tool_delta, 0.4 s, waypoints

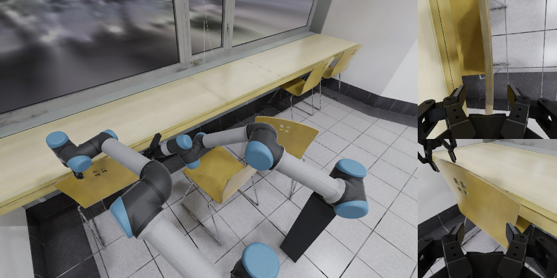R -362 844 778, -87 49 11, 13 0 99, 60. L -672 852 676, -17 97 18, 52 25 -82, 60. Camera 941, 0 68 74, 100 0 0

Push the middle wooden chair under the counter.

R560493403500500500499 L534513389501499501499
